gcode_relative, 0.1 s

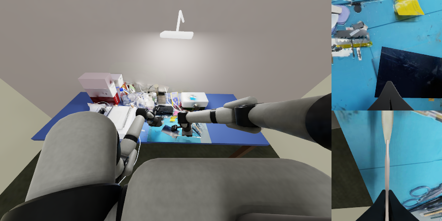R 441 -100 45, -5 -24 -97, 98 -18 -1, 3. L 529 98 66, 31 -47 -83, -31 -87 38, 0. Base. Camera 62 61 698, 70 0 -72, 0 -100 0

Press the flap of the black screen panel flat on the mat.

T1 G91 G1 X-2.6 Y5.4 Z1.2 A0.6 B0.0 C0.4 S0.0
T2 G91 G1 X0.5 Y9.8 Z4.7 A0.5 B-0.3 C0.2 S0.0
M100 (base) 0.1 -0.3 0.0
